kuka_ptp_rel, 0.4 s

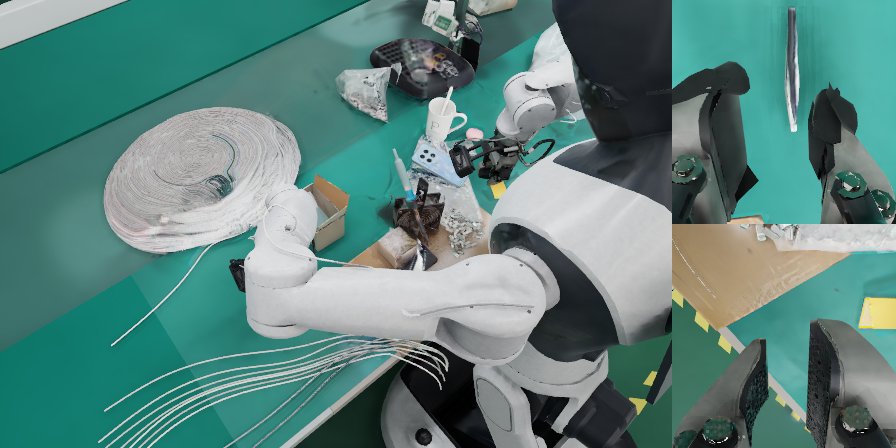R joints 5 -31 -5 -133 -7 16 84, 268 -173 200, 3 6 -100, 86 -51 0, 16. L joints -3 -44 29 -85 -135 47 48, 428 347 64, 3 24 -97, 98 -17 -1, 24. Camera -81 568 1106, 44 -34 -83, -62 -78 0

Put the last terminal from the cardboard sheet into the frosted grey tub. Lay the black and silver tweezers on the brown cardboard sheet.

R: PTP_REL {A1 1.34, A2 -24.64, A3 -2.74, A4 5.15, A5 1.93, A6 11.39, A7 -2.22}
R: GRIP(16.3)
L: PTP_REL {A1 -0.43, A2 -0.11, A3 0.57, A4 -0.04, A5 -0.11, A6 -0.17, A7 -0.23}
L: GRIP(23.6)
